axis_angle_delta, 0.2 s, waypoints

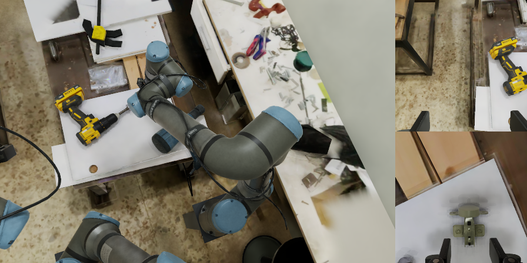R 578 -173 109, 0 0 -100, -42 -91 0, 46. L 372 336 439, 49 1 -87, 2 -100 -1, 88. Camera 79 9 1216, 24 -26 -94, -33 -93 18

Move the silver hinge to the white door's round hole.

right position: -0.1 -0.1 -6.0; rotation: 0.00 0.01 1.00 1.1; gripper: 4.6
